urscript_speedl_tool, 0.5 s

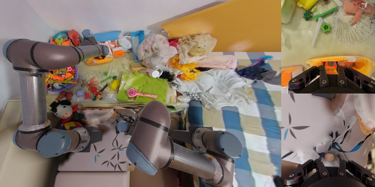R -129 1044 10, 0 100 0, -18 0 98, 57. L -417 903 696, 0 100 0, -99 0 -16, 39. Camera 1429, 0 95 32, 100 0 0

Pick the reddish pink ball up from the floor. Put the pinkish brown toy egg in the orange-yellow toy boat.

speedl(in_tool([-0.048, -0.122, -0.144, -0.04, -0.11, -0.24]), a=5) # right
rq_move(89) # right
speedl(in_tool([0.075, -0.025, -0.194, -0.06, 0.05, 0.15]), a=5) # left
rq_move(143) # left
